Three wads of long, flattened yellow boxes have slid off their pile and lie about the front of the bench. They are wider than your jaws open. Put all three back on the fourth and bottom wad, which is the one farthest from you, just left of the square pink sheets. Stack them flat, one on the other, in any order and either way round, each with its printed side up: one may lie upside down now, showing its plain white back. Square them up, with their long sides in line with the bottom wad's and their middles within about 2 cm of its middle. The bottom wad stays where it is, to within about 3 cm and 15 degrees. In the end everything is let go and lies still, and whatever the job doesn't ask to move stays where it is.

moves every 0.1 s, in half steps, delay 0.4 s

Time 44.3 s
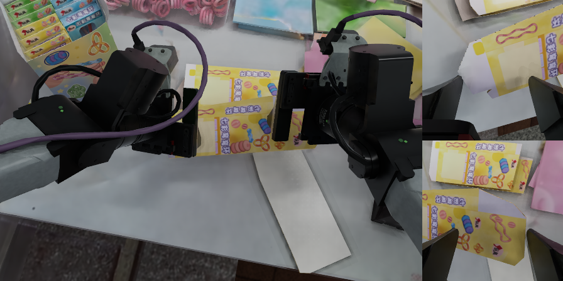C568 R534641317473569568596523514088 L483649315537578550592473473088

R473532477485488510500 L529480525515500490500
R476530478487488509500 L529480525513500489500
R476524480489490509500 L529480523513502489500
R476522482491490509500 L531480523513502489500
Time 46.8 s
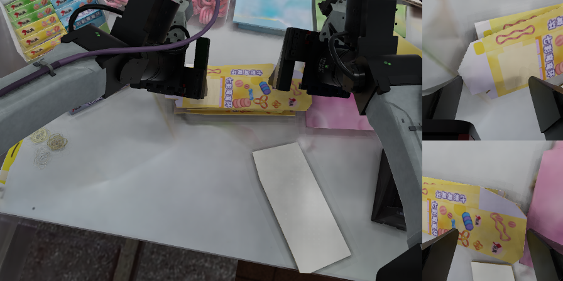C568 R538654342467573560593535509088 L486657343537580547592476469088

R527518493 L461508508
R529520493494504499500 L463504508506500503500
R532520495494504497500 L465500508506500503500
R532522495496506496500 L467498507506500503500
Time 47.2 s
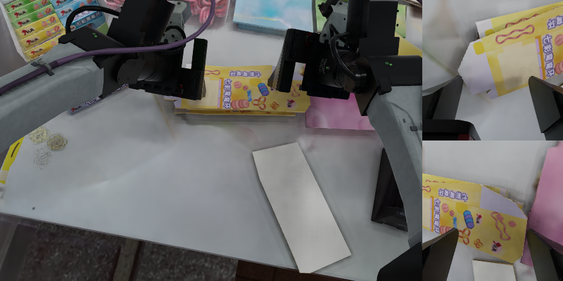C568 R537654341464572560592537510088 L485658343539580546591475468088

R532522495495506494500 L467494509507498505500
R532522495495506494500 L467494509507498505500
R532520495495506494500 L467494509507498505500
R528518497495504494500 L471496507507498505500
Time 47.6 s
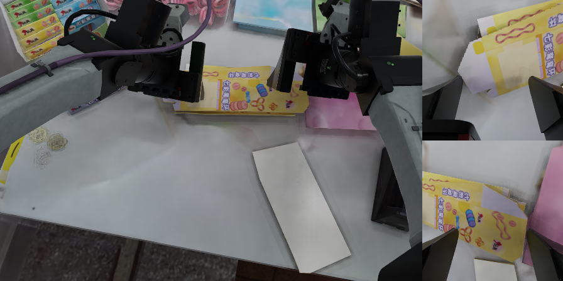C568 R537654341462571559591539511088 L485659343540580545590473467088

R522512498497504494500 L473496509505498506500
R522510500497504494500 L479502508503496506500
R520510500498504496500 L484506504
R516510498 L490506501
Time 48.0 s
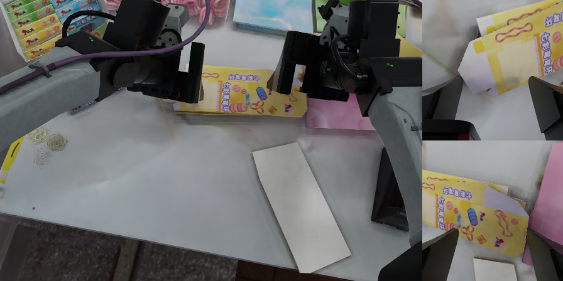C568 R537655340462572558591539511088 L484658343541579546590474465088

R508508499 L494506499
R504508498 L496504500
R502506498 L496502500
R500506498
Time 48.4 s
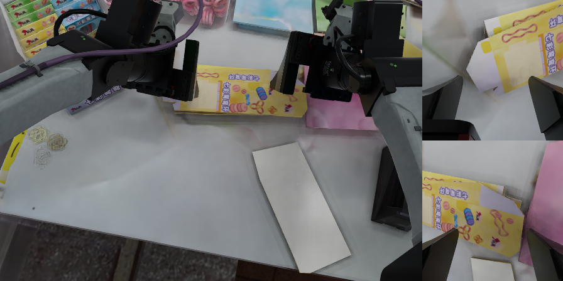C568 R539655340463572558592539510088 L482658344540579546590475465088

R498504498
R498504498
R498504498 L500502496
R498504498 L502502496
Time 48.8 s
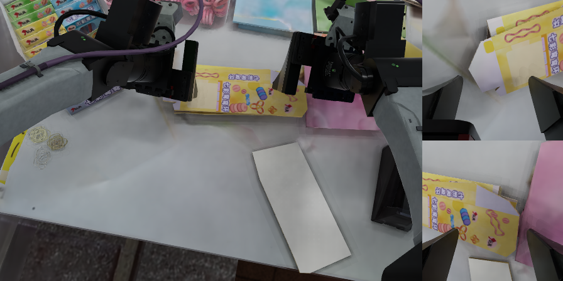C568 R540656340464573559592538509088 L481658344539579547591476466088

R498504498 L502502496
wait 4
R507482487 L491480489
R514462476 L484458478
R524432455 L470432461
R532392444 L461412450
R531384432512514499500 L492444443498514498500
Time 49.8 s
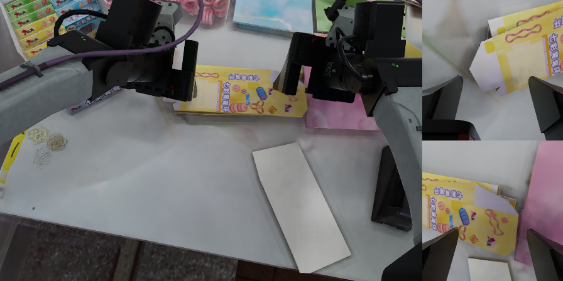C568 R540656340465573558592538509088 L481658344539579547591476466088

R519394428518526496500 L526484441498526500500
R507422447520526496500 L533520452494526503500
R504440465522536496500 L553536444492534503500
R499454468524542496500 L568530441496540498500
